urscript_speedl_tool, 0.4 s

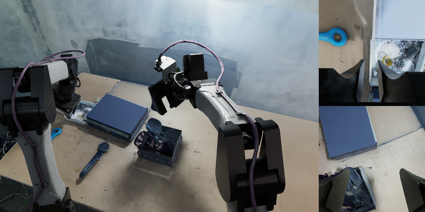R 10 553 560, -63 54 56, 67 0 75, 87. L -356 662 593, -44 89 14, 32 1 95, 22. Camera 717, 0 72 69, 100 0 0

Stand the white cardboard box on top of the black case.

speedl(in_tool([0.000, 0.000, 0.000, 0.00, 0.00, 0.00]), a=5) # right
rq_move(0) # right
speedl(in_tool([-0.014, -0.001, 0.023, 0.00, 0.00, 0.00]), a=5) # left
rq_move(192) # left
